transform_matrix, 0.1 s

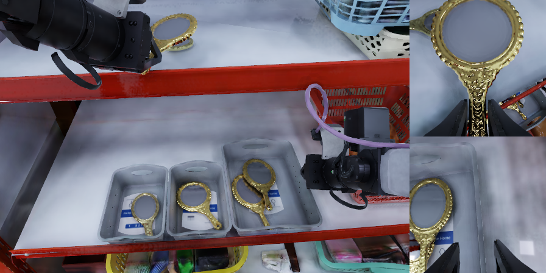R 329 -216 96, 64 16 -75, 9 -99 -13, 29. L 306 96 380, 71 -36 -60, -37 -92 11, 17. Camera -81 -11 566, 74 5 -67, 5 -100 -3
right matrix: 0.762 0.092 0.641 0.329 -0.014 -0.987 0.159 -0.216 0.648 -0.130 -0.751 0.096; gripper: 0.029
left matrix: 0.594 -0.374 0.713 0.306 -0.145 -0.921 -0.362 0.096 0.791 0.111 -0.601 0.380; gripper: 0.017

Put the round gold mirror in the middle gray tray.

right matrix: 0.762 0.091 0.642 0.329 -0.014 -0.988 0.157 -0.216 0.648 -0.129 -0.751 0.095; gripper: 0.030
left matrix: 0.528 -0.493 0.691 0.249 -0.183 -0.861 -0.474 0.093 0.829 0.124 -0.545 0.371; gripper: 0.000
